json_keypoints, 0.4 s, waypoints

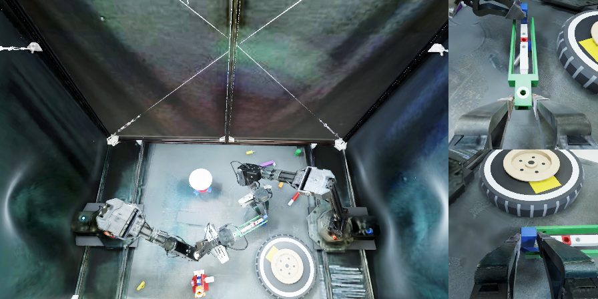R 36 -163 95, -76 -44 -49, -50 87 -1, 18. L -51 -27 74, 39 -69 -61, -87 -50 0, 19. Camera -213 27 1238, 44 -1 -90, 1 -100 2
{"right": {"points": [126.4, -110.3, 153.8, 45.0, -179.0, 95.4, 26.3, -146.3, 95.1]}, "left": {"points": [-98.7, 56.0, 147.1, -68.4, -36.6, 74.3, -34.4, -17.1, 74.2]}}

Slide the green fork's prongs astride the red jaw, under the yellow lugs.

{"right": {"points": [123.7, -102.9, 156.2, 38.2, -163.3, 96.8, 28.3, -146.0, 96.7]}, "left": {"points": [-98.7, 56.0, 147.0, -60.0, -31.8, 74.3, -42.7, -21.9, 74.2]}}
